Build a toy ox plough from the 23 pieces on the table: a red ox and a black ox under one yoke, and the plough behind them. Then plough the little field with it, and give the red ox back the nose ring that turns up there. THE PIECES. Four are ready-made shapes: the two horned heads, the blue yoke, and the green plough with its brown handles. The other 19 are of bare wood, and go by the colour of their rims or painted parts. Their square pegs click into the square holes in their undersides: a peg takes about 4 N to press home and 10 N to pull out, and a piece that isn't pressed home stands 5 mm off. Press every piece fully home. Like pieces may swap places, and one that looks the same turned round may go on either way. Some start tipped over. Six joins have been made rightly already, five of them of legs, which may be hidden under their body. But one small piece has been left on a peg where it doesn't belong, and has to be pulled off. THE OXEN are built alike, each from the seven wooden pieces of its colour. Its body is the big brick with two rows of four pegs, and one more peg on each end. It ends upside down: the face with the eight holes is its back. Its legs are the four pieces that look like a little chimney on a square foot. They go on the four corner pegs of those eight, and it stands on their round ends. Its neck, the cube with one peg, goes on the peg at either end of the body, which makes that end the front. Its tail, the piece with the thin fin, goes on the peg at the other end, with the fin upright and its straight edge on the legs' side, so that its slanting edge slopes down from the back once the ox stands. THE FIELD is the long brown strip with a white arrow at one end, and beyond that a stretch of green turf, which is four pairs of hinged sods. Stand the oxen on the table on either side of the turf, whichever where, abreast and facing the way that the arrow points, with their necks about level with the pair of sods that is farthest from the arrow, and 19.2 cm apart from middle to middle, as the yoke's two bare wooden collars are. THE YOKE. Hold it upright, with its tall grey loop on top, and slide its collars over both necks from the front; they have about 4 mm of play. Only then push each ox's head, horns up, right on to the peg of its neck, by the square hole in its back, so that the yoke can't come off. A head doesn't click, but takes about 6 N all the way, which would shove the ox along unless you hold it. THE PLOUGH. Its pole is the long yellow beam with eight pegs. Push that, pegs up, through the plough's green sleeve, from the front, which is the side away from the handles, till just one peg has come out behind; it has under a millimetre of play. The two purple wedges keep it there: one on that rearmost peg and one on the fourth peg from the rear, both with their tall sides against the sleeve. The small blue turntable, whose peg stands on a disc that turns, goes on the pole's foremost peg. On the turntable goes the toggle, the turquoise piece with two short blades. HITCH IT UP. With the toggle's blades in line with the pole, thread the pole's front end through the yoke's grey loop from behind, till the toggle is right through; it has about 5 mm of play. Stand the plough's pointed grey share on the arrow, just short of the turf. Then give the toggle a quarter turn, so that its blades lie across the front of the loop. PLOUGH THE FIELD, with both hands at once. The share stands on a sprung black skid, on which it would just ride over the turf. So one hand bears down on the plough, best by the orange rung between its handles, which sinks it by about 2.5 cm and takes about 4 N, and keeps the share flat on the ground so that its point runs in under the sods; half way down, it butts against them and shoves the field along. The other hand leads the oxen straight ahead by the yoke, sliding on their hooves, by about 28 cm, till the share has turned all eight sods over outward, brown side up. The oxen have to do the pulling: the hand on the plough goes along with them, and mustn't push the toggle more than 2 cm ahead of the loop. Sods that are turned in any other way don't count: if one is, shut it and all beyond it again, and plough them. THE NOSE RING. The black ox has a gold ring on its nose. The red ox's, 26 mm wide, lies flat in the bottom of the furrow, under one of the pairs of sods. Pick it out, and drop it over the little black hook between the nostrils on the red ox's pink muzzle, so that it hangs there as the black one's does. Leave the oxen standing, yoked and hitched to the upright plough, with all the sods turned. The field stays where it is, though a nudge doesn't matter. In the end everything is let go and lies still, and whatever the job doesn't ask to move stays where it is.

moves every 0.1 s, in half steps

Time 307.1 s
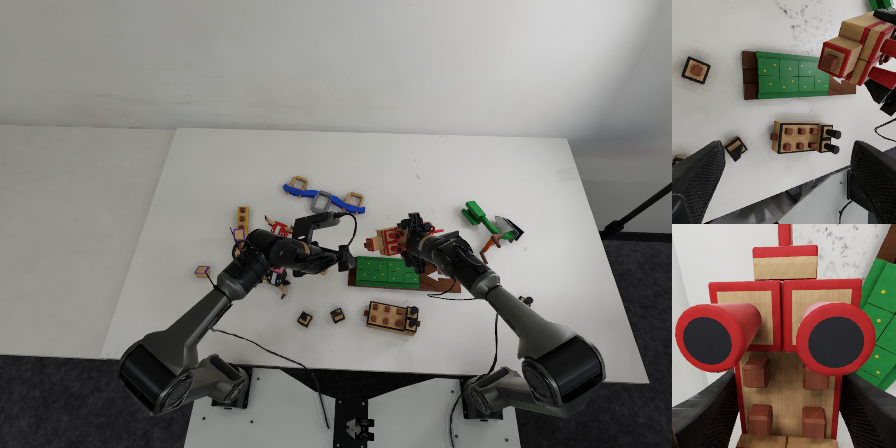C561 R539711359474577558513563423065 L497696335550584522586450496091

L486500465464466478500
L488498463462468477500
L488498463462468477500
L491496464462470477500
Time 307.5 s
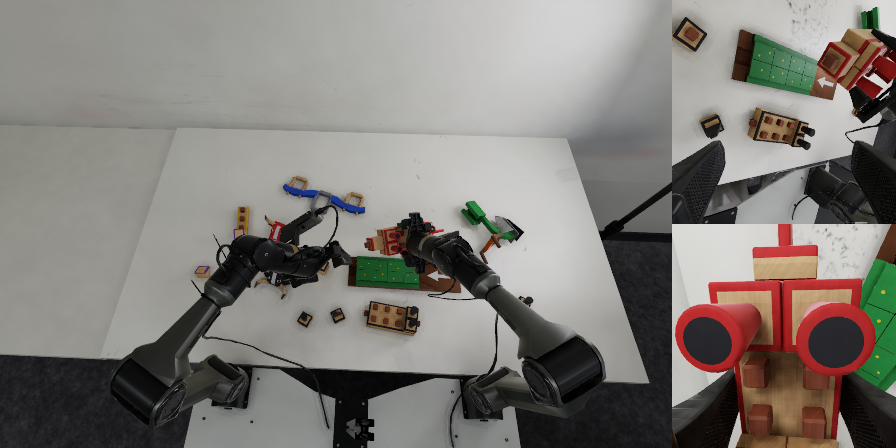C561 R539711359474577558512563423065 L495693332558579520577439520091

L492494465462470477500
R483502480489500509490 L493494467461472475500
R465502461478496518490 L493492467461472475500
R448496444472490526490 L494490468463472474500
